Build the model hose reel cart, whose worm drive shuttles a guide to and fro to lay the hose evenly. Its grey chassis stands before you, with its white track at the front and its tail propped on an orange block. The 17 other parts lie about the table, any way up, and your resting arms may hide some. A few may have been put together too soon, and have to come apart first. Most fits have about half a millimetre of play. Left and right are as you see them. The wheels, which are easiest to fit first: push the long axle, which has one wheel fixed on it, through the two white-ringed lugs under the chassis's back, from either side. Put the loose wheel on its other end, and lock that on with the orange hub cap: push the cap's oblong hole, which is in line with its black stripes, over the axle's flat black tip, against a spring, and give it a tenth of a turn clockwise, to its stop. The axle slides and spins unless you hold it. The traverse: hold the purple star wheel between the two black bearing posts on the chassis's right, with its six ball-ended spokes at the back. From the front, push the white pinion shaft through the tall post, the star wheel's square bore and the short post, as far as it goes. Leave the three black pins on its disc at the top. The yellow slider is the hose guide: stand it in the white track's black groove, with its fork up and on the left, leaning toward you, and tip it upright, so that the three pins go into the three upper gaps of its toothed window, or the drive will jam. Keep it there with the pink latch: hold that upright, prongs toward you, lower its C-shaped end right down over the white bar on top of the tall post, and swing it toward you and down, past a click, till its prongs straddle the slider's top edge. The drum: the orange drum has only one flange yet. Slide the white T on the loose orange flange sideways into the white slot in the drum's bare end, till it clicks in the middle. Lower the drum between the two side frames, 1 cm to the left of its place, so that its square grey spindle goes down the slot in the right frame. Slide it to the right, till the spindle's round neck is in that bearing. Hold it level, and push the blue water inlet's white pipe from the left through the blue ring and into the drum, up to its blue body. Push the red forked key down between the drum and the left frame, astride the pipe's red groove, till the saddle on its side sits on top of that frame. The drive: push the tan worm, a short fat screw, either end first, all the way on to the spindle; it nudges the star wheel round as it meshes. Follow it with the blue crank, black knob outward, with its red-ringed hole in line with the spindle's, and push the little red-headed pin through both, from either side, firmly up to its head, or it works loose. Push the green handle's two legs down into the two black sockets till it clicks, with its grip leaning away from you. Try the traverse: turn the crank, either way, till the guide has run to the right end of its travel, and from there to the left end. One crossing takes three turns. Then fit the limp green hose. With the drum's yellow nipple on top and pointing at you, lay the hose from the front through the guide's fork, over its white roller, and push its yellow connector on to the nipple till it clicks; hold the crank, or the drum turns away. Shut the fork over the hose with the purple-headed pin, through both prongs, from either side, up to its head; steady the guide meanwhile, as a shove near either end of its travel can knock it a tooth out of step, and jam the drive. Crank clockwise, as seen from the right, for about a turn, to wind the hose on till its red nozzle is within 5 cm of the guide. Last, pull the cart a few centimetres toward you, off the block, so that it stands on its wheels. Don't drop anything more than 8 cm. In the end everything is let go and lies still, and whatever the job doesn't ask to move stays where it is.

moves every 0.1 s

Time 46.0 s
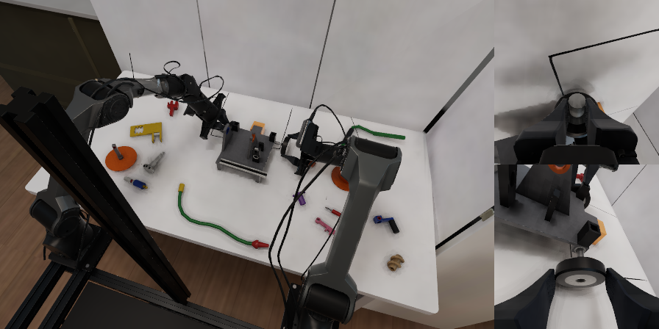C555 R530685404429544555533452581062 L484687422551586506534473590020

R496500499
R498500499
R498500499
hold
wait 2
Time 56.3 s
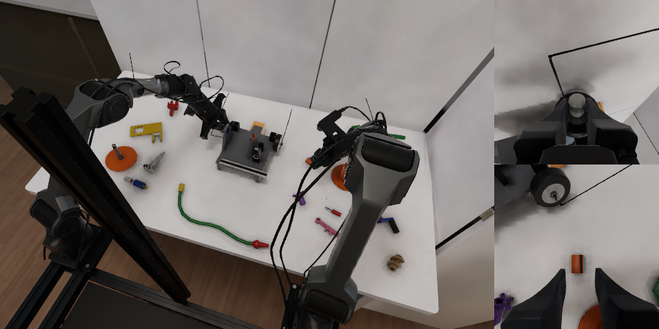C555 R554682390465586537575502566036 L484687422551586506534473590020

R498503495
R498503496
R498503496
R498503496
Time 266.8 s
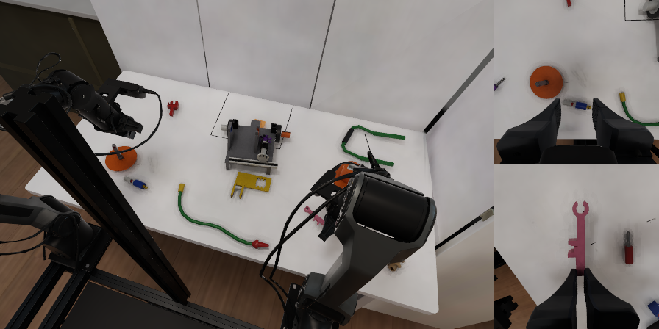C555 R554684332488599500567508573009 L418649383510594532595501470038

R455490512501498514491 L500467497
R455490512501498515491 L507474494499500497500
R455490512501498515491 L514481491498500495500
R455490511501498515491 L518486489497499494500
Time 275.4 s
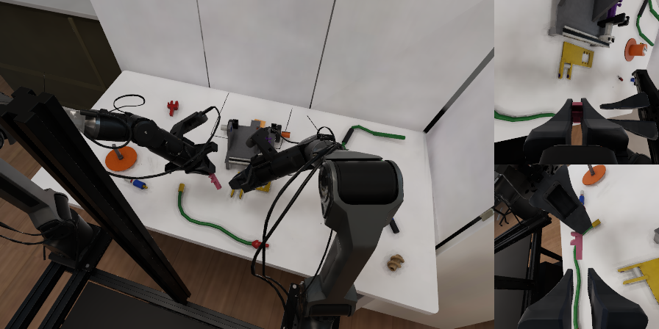C555 R490659352419559501537549579018 L477659360560580509580440499009

R515469492492513499500 L498481509492489495492
R511477495488515500500 L498478510490486494492
R507485499486516502500 L499476510488485493492
R504492503484518503500 L501478513486484492492
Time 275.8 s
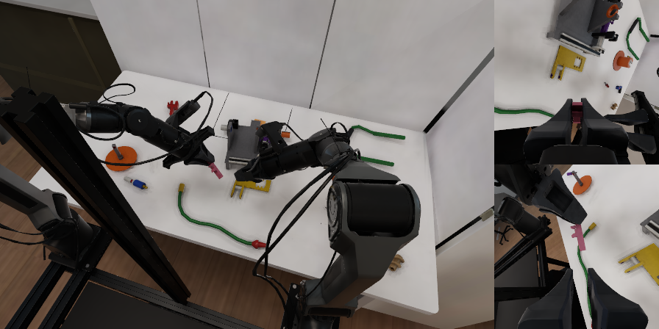C555 R494649352420560510551557564018 L477651364563577511575436517009

R503494505484519503500 L503480515486483491492
R502494507484520504500 L504482516486483490492
R502494510484521504500 L505483517486483490492
R502494511484521505500 L505483517486483490492
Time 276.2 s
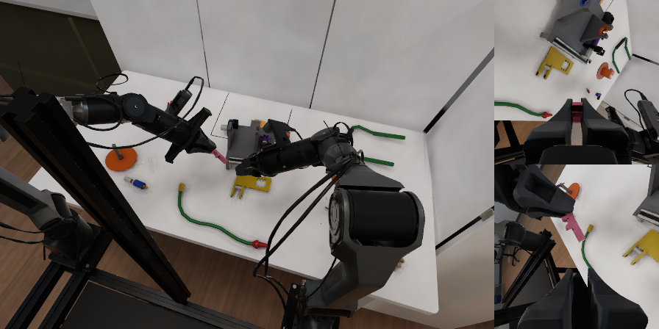C555 R495646353421559515559569542018 L479645370569571513563432539009

R503494511484521505500 L505483518487483489492
R503494512485521505500 L505483519486484489492
R503493512485521506500 L506483520487484489492
R503493512485520506500 L509483521486484488492
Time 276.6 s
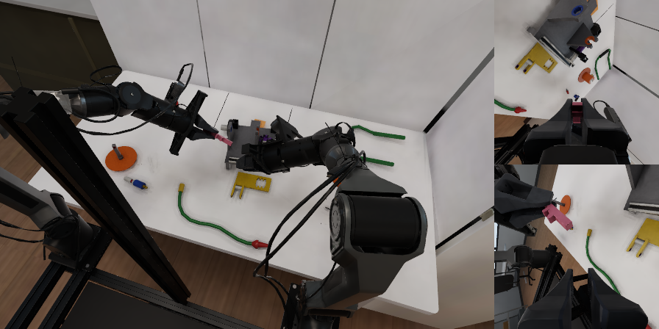C555 R496644356421558522561577516018 L481638376575564517546432557009

R503492512485520507500 L512486520486484488492
R504492512485520507500 L514487520485485488492
R505490513486521507500 L515487521486485488492
R505490514486521508500 L510492516490489492492
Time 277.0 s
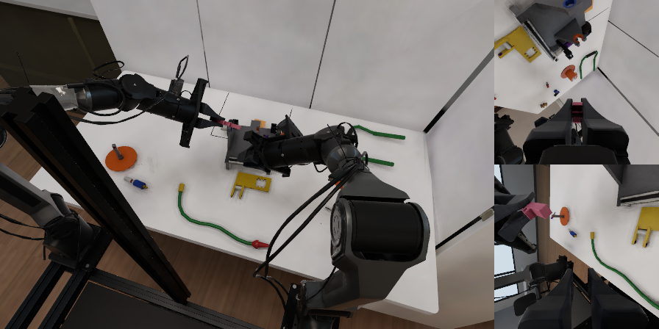C555 R496642358422557526557582493018 L485633380579558519530436571009

R505490514487520508500 L505497511494493496492
R505490513487520509500 L501501507497496499492
R505489513487520509500 L500502505498497499492
R505489513486520509500 L500503504
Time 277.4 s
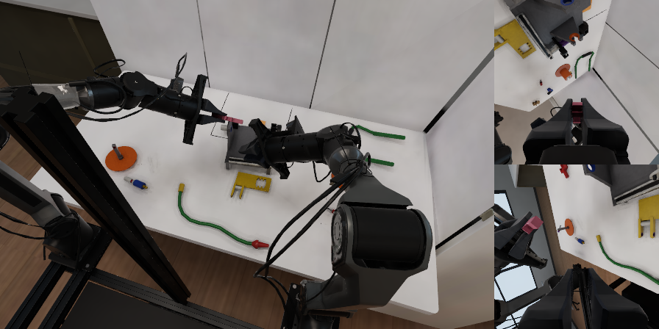C555 R497638360423554534544583467018 L486632383580556521524439575009

R505490512486520510500 L500503504
R505489512486520510500 L499503503
R506489512487519511500 L499503502
R505490514487519512504 L499502501
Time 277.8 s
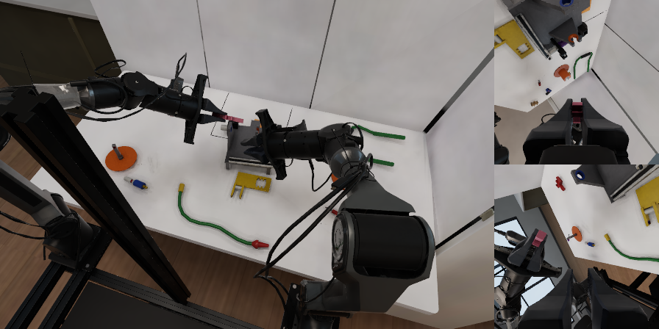C555 R498635362425552540527580446019 L486632383580556521522439576009

R504490516487518512500
R502490519488518514500 L500502499
R501491521488517515500
R500493522489515515500
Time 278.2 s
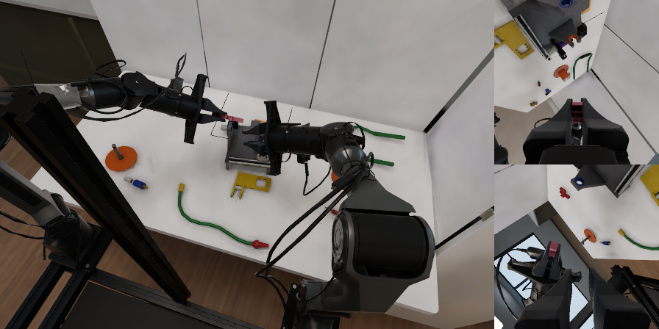C555 R499632366425548546507575434021 L486632384580556522522439576009

R500496521490513513500
R501498518492511511500
R501500513495508507500
R501501512495507506500
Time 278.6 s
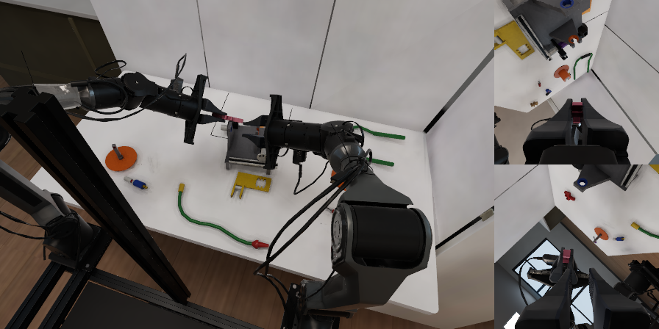C555 R498630370425543551491569428021 L486632384580556522522439576009

R501501512495507506500
R501501514495508507500
R500501514495508508500
R500501513495507507500
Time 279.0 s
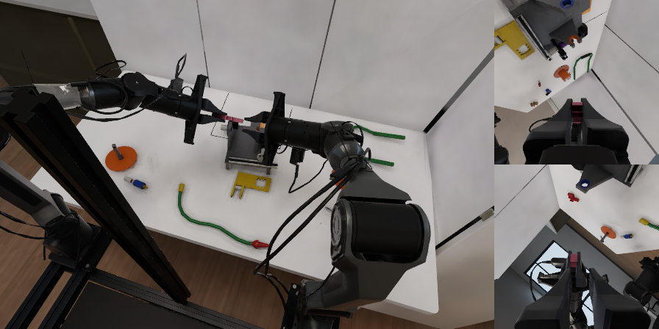C555 R499629374426539554480564426021 L486632384580556522522439576009

R500502509496505505500
R500503506497503502500
R500503505
R500504504
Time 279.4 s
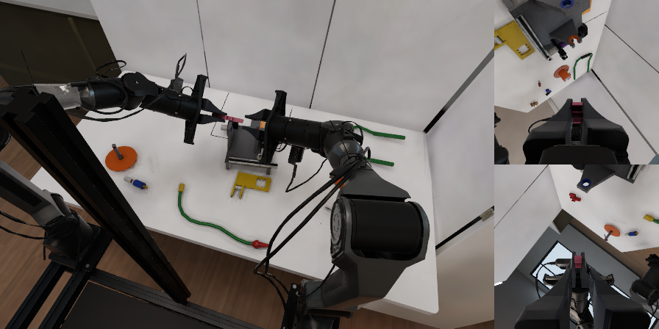C555 R499629375426538555476562425021 L486632384580556522522439576009

R500504504
R500504503
R499502502
hold
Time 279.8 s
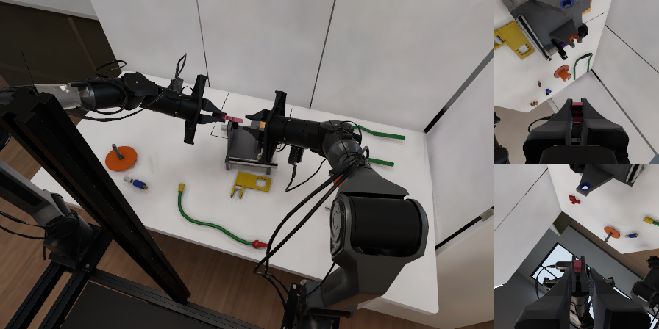C555 R499630375427539555476561425021 L486632384580556522522439576009

hold
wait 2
R496502504500499500500
R493504508
R492504508500498499500
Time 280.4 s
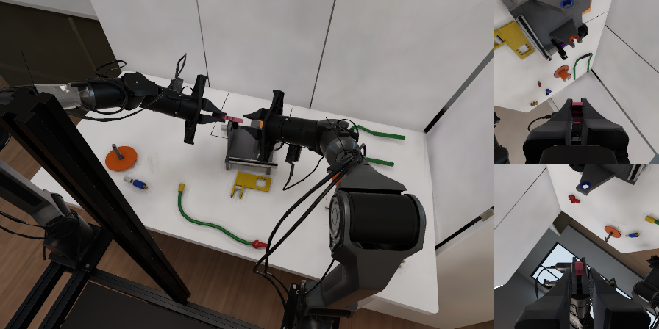C555 R497631377426539555476560424021 L486632384580556522522439576009

R493504508
R493503506
R494504505
R496503504
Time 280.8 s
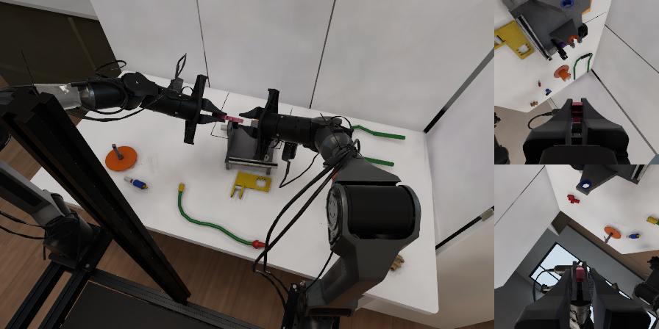C555 R495632379426540554477560424021 L486632384580556522522439576009

R496502504
R495502504
R494503504
R496502503
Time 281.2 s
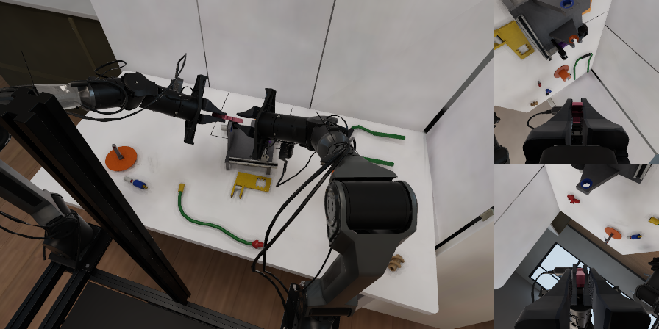C555 R493633380426540554477560424021 L486632384580556522522439576009

R498501502
hold
hold
R500499500501499500478
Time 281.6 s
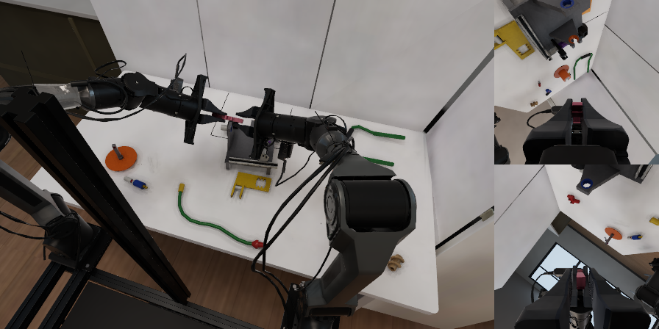C555 R493633381426540554477560424021 L486632384580556522522439576009

R500499500501499500478
R500500499501499500491
R499499499501499500491
R499499499501499500491
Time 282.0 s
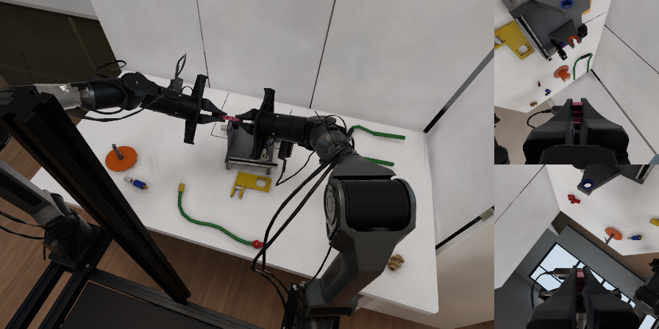C555 R493633381426540554477561424009 L486632384580556522522439576009

hold
hold
hold
hold
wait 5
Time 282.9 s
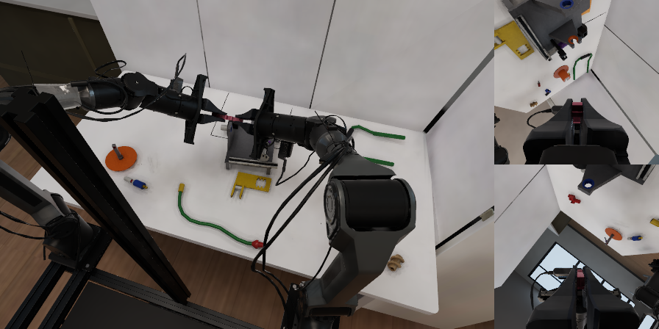C555 R493633381426540554478561424009 L486632384580556522522439576009

hold
L500500500500500500514
L500500500500500500509
L500500500500500500506
R502501501
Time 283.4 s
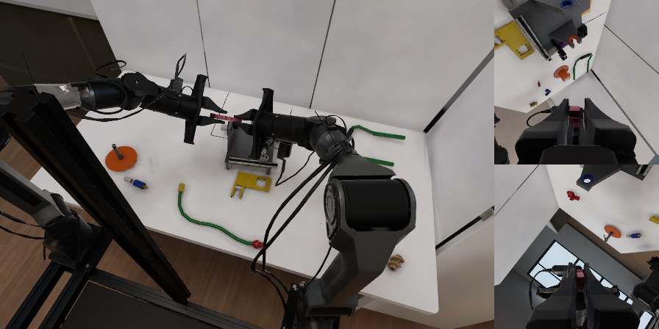C555 R492633380424539553478561424009 L486632384580556522522439576018

R502502502
R502502502
R502502502
R502502502 L491494498
R502502501 L483489495500501501500
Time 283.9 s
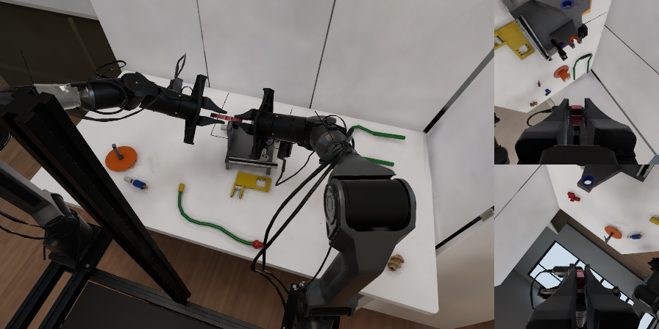C555 R493633381425539553478561424009 L485632383580556522522439576018

L477484493
L474481493
L481486496
L489492498
